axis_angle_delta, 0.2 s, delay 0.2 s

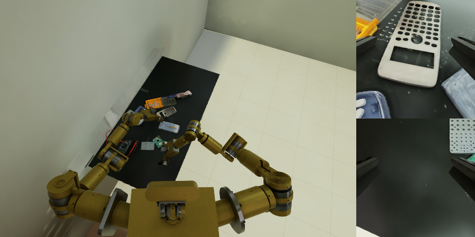R 328 92 84, 1 50 -87, 100 -2 0, 88. L 714 74 18, 48 -60 -64, -78 -63 0, 90. Camera -113 -6 1324, 51 -2 -86, -3 -100 1

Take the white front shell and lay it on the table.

right position: 0.0 0.0 0.0; rotation: 0.29 0.25 -0.93 0.1; gripper: 8.9
left position: 0.0 0.4 -0.8; rotation: -0.78 0.24 0.58 0.4; gripper: 8.0
